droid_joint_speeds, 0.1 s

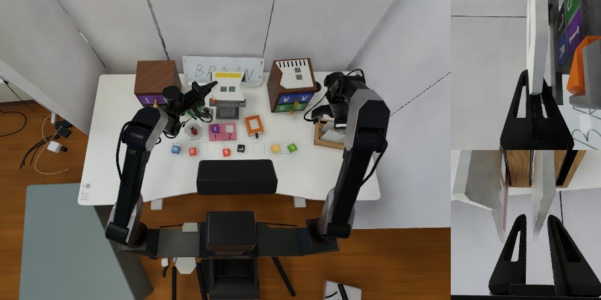R joints -5 127 -98 58 -30 -82, 368 -452 128, -11 -51 -85, 98 -22 0, 24. L joints -19 144 -74 -75 -35 92, 525 41 171, 58 -82 0, 0 0 -100, 6. Camera -10 8 983, 32 0 -95, -2 -100 0

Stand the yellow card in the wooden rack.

[0.11, 0.00, -0.41, 0.51, -0.01, 0.07, 0.75, 0.09, -0.09, 0.05, -0.08, -0.31, -0.34, 1.00]
